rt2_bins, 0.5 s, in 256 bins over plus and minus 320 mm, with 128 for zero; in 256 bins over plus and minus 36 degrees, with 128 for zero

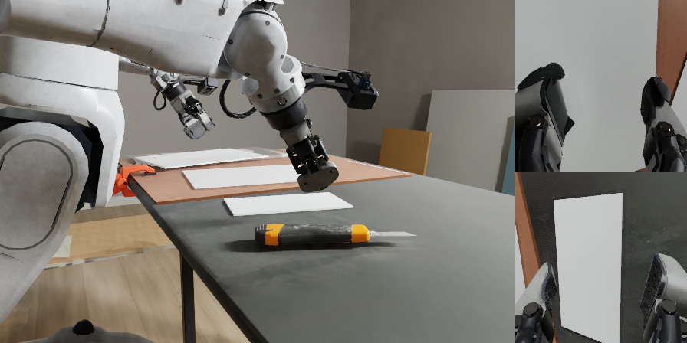R 317 -203 70, 58 29 -76, -18 -87 -47, 74. L 315 355 88, 54 -22 -81, 13 -93 34, 59. Camera -36 -768 189, 41 90 -18, 91 -41 -1

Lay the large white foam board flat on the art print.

0 128 128 128 128 128 128 97 127 156 120 129 128 135 128
